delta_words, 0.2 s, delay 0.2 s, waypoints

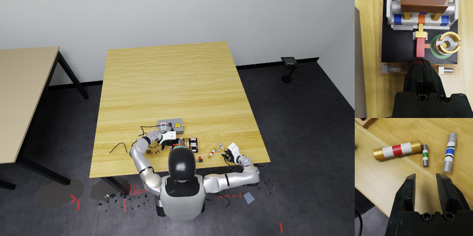R 286 1143 446, -53 63 57, 74 1 67, 25. L -53 1148 511, 57 82 1, 1 0 -100, 0. Camera 1181, -1 85 53, 100 1 0

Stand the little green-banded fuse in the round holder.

R right 1 away 1 tipaway 0 open 1 L left 6 up 12 away 1 tipaway 0
